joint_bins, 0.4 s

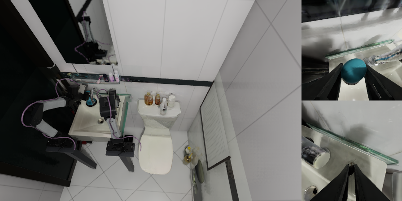R joints 15 108 45 20 -9 -9, 422 -90 160, 66 34 -67, 46 -89 1, 11. L joints -17 90 45 7 -2 -2, 407 109 245, 76 -20 -62, -26 -97 0, 46. Camera -338 -482 1302, 56 4 -83, 7 -100 0

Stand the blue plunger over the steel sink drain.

128 128 128 128 128 128 24 128 128 128 129 128 128 0
